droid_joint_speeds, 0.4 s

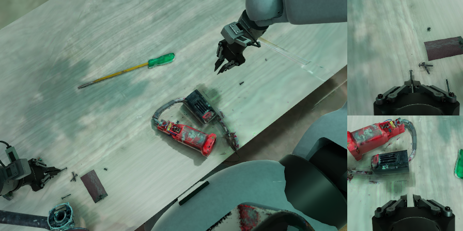R joints -104 -30 35 107 46 -2 -43, 343 -307 91, -1 36 -93, 100 -1 -1, 13. L joints 127 41 -47 -92 -41 -11 35, 394 288 23, -8 -34 -94, -97 22 0, 4. Camera 143 17 1011, 18 -13 -98, -60 -80 0

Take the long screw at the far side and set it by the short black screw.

[-0.44, -0.39, 0.59, 0.04, 0.49, -0.19, 0.23, 0.86, -0.09, 0.07, -0.19, -0.36, -0.36, 0.33, -0.11, 1.00]
